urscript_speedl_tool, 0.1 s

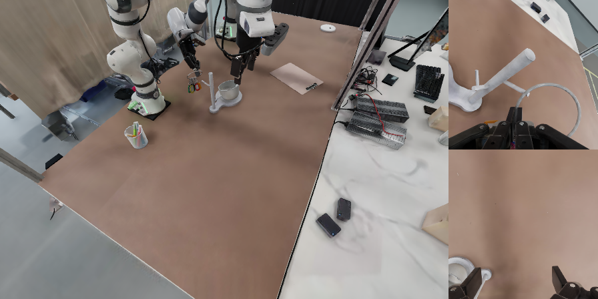R 58 415 609, -6 100 4, -52 0 -85, 88. L -157 640 975, 36 58 -73, -36 -64 -68, 4. Camera 868, -2 81 59, 100 2 0

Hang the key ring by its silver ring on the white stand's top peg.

speedl(in_tool([0.000, 0.000, 0.000, 0.00, 0.00, 0.00]), a=5) # right
rq_move(1) # right
speedl(in_tool([-0.003, -0.068, 0.081, 0.04, 0.01, 0.11]), a=5) # left
rq_move(255) # left
